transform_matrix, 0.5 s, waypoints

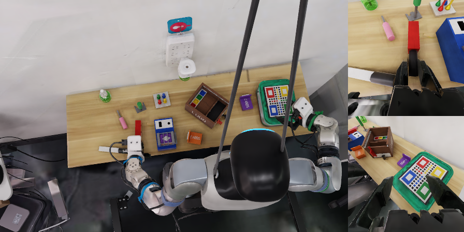R 254 -227 125, 50 62 -60, 76 -65 -4, 67. L 157 316 18, 74 0 -67, 1 -100 1, 17. Camera -71 178 1220, 27 0 -96, 0 -100 0
right matrix: 0.415 0.760 0.501 0.254 0.436 -0.649 0.623 -0.227 0.799 -0.040 -0.600 0.125; gripper: 0.067
left matrix: 0.669 0.011 0.744 0.157 0.016 -1.000 0.001 0.316 0.743 0.011 -0.669 0.018; gripper: 0.017

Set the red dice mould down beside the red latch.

right matrix: -0.189 0.905 0.381 0.242 0.530 -0.233 0.815 -0.117 0.827 0.356 -0.436 0.141; gripper: 0.048
left matrix: 0.696 -0.428 0.577 0.186 -0.249 -0.897 -0.366 0.271 0.674 0.111 -0.731 0.091; gripper: 0.000
